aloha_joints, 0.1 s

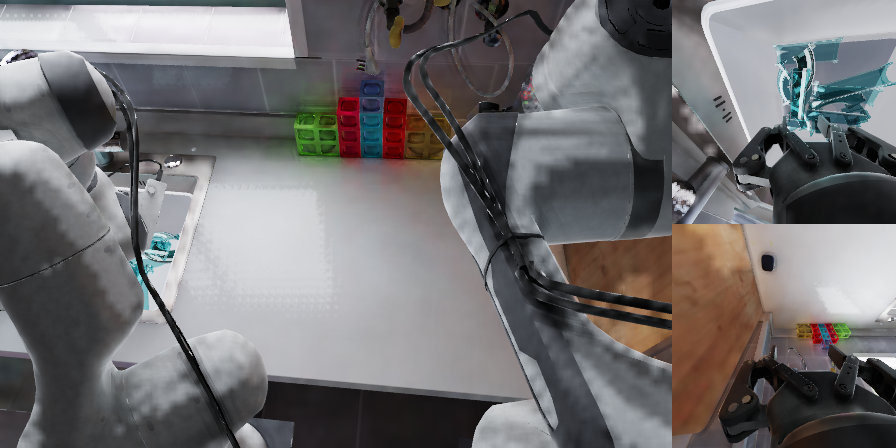R joints 2 -61 9 -159 3 126 6, 353 -165 601, 47 -1 -88, 0 100 -1, 88. L joints 34 41 2 -134 -5 196 -48, 446 573 141, 26 24 -94, -97 9 -24, 57. Camera -106 -12 1117, 53 11 -84, 10 -99 -6
[0.595, 0.716, 0.032, -2.334, -0.093, 3.420, -0.834, 0.65, 0.043, -1.071, 0.162, -2.781, 0.059, 2.202, 0.107, 1.00]

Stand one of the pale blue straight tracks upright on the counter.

[0.481, 0.754, 0.105, -2.291, -0.153, 3.370, -0.835, 0.66, 0.043, -1.071, 0.162, -2.781, 0.059, 2.202, 0.107, 1.00]
